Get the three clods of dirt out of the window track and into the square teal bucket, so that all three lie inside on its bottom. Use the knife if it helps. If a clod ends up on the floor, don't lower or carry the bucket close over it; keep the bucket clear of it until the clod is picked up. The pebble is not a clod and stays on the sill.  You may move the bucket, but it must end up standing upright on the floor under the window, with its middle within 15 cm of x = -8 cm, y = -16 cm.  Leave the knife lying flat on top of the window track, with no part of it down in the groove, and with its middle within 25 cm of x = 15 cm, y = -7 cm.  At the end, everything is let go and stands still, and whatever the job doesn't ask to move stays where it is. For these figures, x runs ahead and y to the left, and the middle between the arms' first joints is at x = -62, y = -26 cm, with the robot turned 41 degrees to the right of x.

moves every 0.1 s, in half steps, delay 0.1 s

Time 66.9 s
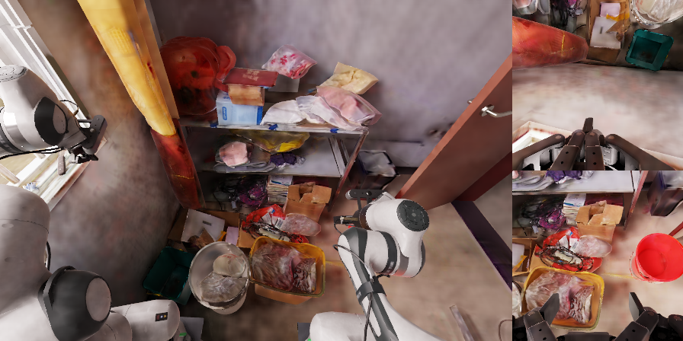C547 R595680356502589546600499498089e578631206 L360628387488595528503529404000e418603264

L422474583521516488500
L435486570518514492500
L443488563520514494500
L453488557517514496500
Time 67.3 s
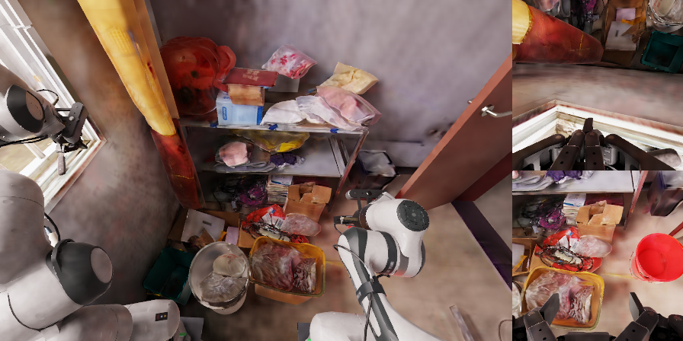C547 R595680356502589546600499498089e578631206 L350627395495593536503536407000e414603274

L456488552517514496500
L459490544517512498500
L462490541515512499500
L469490536512512501500
